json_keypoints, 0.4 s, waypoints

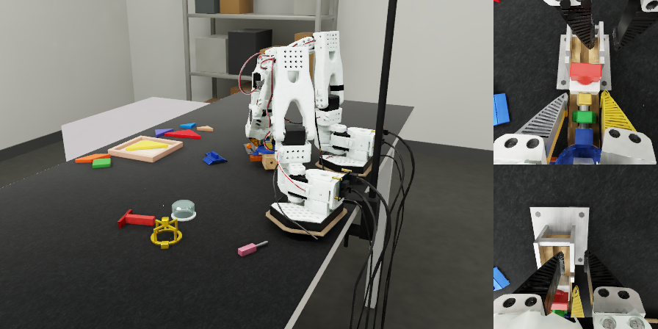R 183 -197 50, 2 0 -100, -81 -58 -2, 13. L 166 -132 36, 42 -56 -71, -82 -57 -3, 25. Camera -224 738 340, 42 -84 -35, -89 -45 0
{"right": {"points": [179.9, -197.1, 169.8, 196.0, -187.1, 50.2, 169.4, -206.2, 49.5]}, "left": {"points": [115.5, -64.6, 121.0, 147.2, -145.1, 34.9, 184.3, -119.6, 36.4]}}

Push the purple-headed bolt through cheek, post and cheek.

{"right": {"points": [176.3, -229.5, 183.9, 190.4, -216.6, 64.3, 170.4, -243.2, 63.7]}, "left": {"points": [115.6, -64.6, 121.0, 157.5, -138.0, 35.3, 174.0, -126.6, 36.0]}}
